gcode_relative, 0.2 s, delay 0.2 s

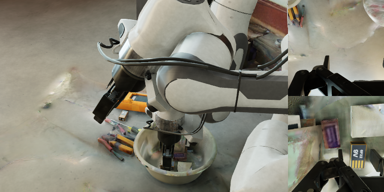R 309 62 21, 0 -1 -100, -35 94 0, 50. L 346 319 402, 49 -1 -87, -2 100 -3, 87. Camera -38 843 896, 40 -71 -58, -87 -49 0

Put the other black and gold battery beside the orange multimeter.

T1 G91 G1 X0.0 Y0.0 Z0.0 A0.0 B0.0 C0.0 S46.2
